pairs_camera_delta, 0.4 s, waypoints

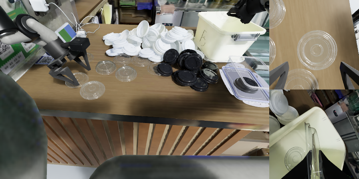R 409 -328 565, -20 -28 94, 55 -83 -13, 11. L -186 -51 470, 48 68 56, -23 71 -67, 82. Base. Camera 373, 1 -70 -72

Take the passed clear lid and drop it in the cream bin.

R: position x=+16 y=-3 z=+7 rotation rx=-2.1 ry=+1.9 rz=+3.1 grip=-1 | L: position x=+4 y=+10 z=+7 rotation rx=+0.1 ry=+0.0 rz=+0.0 grip=+1
